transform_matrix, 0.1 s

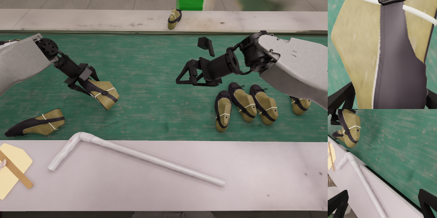R 530 -21 238, 17 70 -70, 41 -69 -60, 89. L 622 361 101, -7 -47 -88, -85 49 -20, 67. Base. Head 0 57. Camera 161 62 634, 55 -1 -84, 0 -100 1
right matrix: 0.899 0.406 0.167 0.530 0.183 -0.692 0.699 -0.021 0.399 -0.597 -0.696 0.238; gripper: 0.089
left matrix: -0.520 -0.851 -0.069 0.622 -0.734 0.487 -0.473 0.361 0.437 -0.195 -0.878 0.101; gripper: 0.067
base: 0.000 0.000 0.000
head: 0.000 0.996

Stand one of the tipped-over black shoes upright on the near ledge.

right matrix: 0.902 0.403 0.158 0.528 0.187 -0.693 0.696 -0.018 0.390 -0.598 -0.700 0.241
left matrix: -0.563 -0.825 -0.049 0.616 -0.687 0.500 -0.527 0.336 0.460 -0.262 -0.849 0.103; gripper: 0.026
